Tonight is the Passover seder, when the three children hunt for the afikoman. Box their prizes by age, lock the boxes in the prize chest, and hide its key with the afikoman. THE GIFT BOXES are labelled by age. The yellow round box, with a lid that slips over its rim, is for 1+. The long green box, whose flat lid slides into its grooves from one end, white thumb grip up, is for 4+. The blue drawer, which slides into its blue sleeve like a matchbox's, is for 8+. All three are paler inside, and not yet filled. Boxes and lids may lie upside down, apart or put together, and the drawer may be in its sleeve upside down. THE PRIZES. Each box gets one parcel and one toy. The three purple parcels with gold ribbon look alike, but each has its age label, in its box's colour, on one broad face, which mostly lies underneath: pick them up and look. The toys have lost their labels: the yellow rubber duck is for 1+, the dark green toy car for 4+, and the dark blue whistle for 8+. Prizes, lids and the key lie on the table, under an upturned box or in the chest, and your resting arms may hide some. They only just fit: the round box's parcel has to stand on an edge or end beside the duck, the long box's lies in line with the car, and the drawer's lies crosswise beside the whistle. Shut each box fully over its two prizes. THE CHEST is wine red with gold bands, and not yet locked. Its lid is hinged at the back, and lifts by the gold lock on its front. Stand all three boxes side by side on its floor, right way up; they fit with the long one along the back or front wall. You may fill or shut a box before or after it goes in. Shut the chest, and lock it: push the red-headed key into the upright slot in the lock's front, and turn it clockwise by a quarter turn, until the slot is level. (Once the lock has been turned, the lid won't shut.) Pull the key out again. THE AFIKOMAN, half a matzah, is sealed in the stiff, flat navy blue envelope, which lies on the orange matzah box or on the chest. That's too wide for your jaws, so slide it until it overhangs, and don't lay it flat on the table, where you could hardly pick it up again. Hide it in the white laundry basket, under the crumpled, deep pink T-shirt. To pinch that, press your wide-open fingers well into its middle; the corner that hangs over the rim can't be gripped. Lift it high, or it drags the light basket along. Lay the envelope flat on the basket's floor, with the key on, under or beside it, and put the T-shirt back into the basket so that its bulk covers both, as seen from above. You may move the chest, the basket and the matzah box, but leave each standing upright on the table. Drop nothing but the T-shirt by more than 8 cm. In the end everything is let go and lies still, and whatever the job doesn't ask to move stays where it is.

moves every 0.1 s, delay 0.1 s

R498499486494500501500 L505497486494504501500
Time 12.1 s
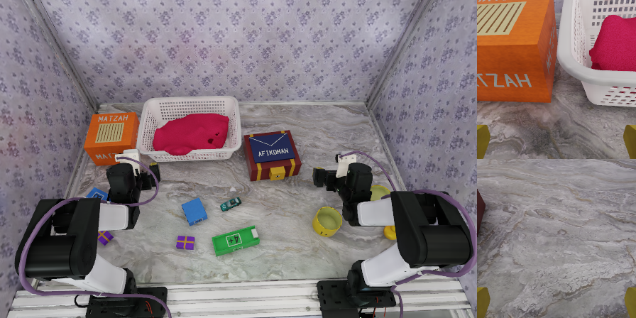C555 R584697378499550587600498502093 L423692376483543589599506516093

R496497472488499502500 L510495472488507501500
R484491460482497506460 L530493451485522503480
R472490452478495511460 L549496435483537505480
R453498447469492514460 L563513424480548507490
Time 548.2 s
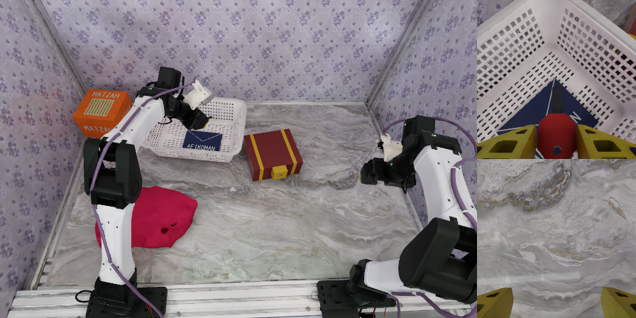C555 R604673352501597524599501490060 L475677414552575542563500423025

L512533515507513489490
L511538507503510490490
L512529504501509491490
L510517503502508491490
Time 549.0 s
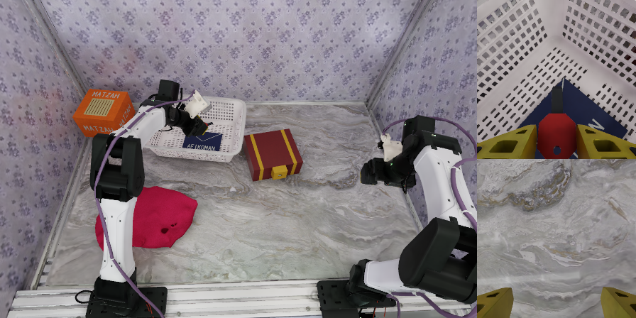C555 R604673352501597524599501490060 L475689418556571542558502419025

L509503502501507492490
L508501500501506493490
L507497499500504495490
L507492499501503496490
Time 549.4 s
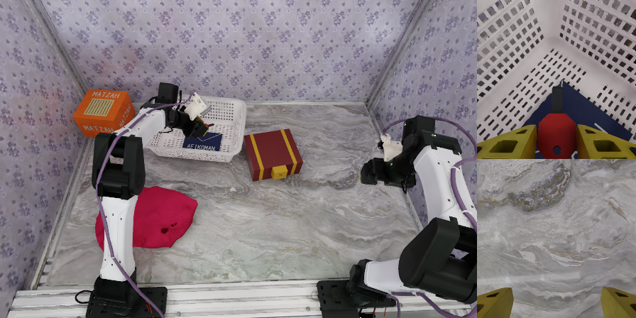C555 R604673352501597524599501490060 L476692418561569540555500417025

L505493499501502497490
L503494500
L502495500
L501496500
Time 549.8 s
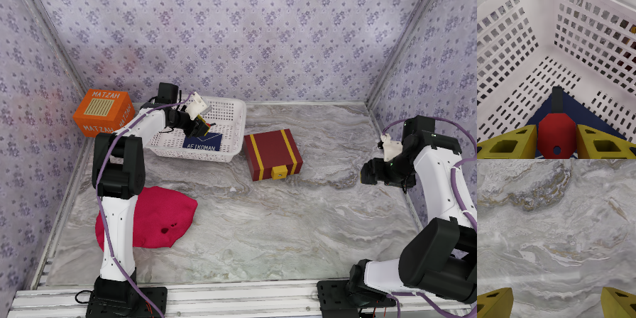C555 R604673352501597524599501490060 L478691418564566539553499415025

L500497501
L500497501
L500497500
L500498500
hold
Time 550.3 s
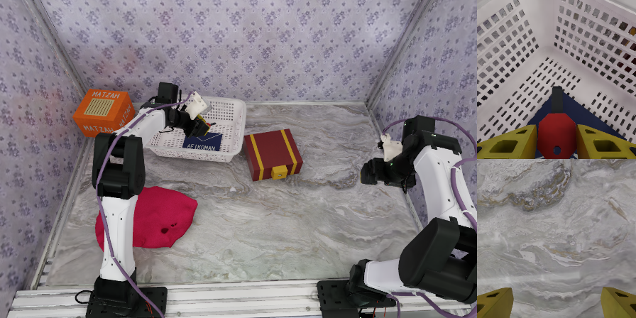C555 R604673352501597524599501490060 L478690418564566539553499415025

hold
L496507503501500501490
L493517506503500500490
L489530507
L484545507
L483554502497500501490
L486555498495500501490
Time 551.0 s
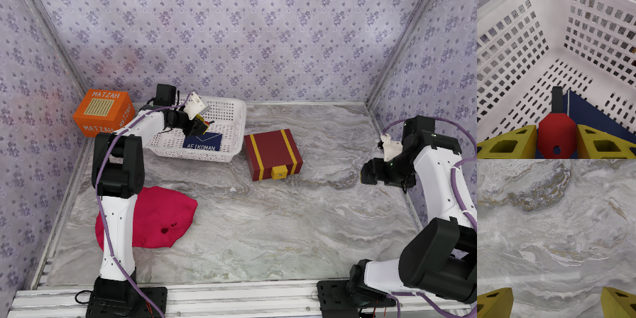C555 R604673352501597524599501490060 L475693421564564543553504415025

L492546495495501501490
L496538493496501500490
L497529493497501500490
L497525493497501500490
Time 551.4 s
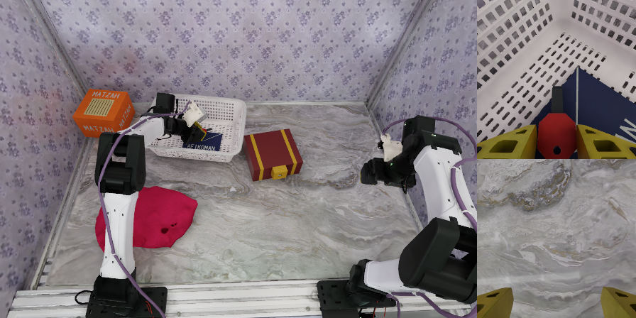C555 R604673352501597524599501490060 L473702422563565542554502416025

L498522493496501500490
L497521493496500500490
L497521492496500500490
L497521492496500500490
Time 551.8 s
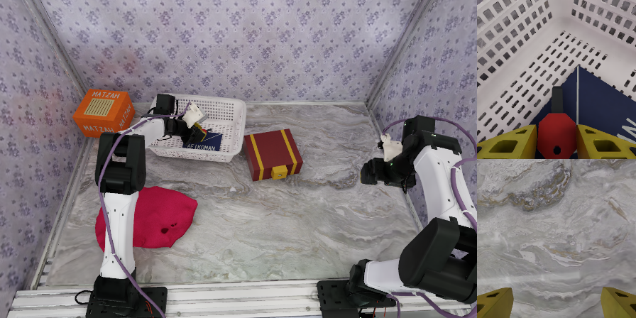C555 R604673352501597524599501490060 L473703422563565542553503416025

L497519493496500500490
L498513496497500500490
L499505498
hold
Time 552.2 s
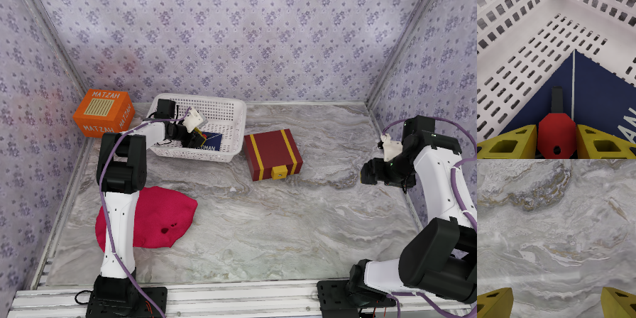C555 R604673352501597524599501490060 L473709420563566540553500415025

hold
hold
L499500499500500500516
L500500499500500500516
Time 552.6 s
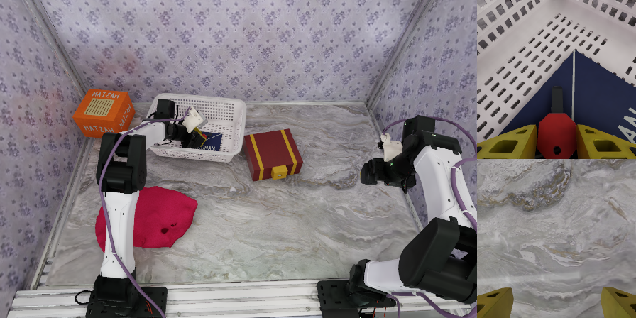C555 R604673352501597524599501490060 L473709420564566540553500415027

L500499499499500500512
L500497501
L500497502
L500497502
L500496502
L500497502
L496489497
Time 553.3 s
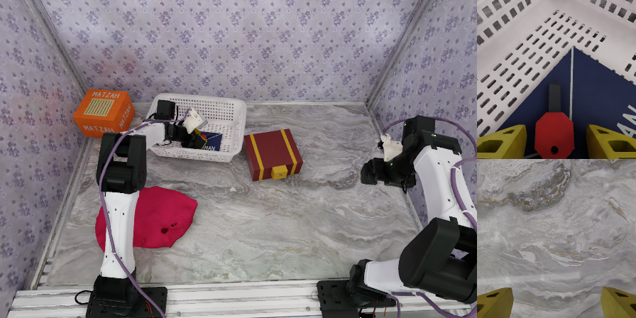C555 R604673352501597524599501490060 L472709420564566540553499415040

L492482491497501500500
L491469488496500500500
L493453488497500500500
L495434490
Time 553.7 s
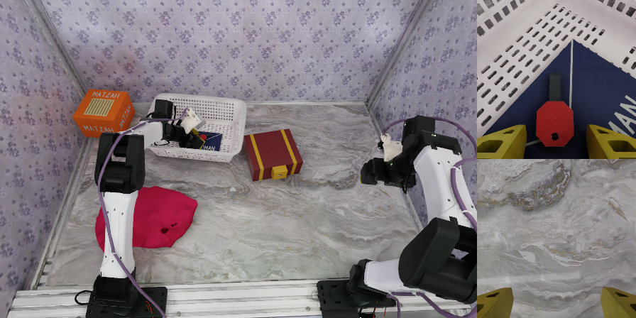C555 R604673352501597524599501490060 L470709418563568537553496416040

L498418494501501500500
L499409497503501500500
L499410496503501500500
L499424494503500500500
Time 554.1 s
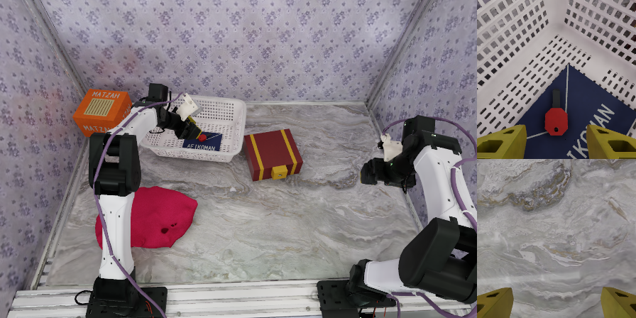C555 R604673352501597524599501490060 L469691419563568537553496416040

L499437494504500499500
L499458492
L499470492
L500475493
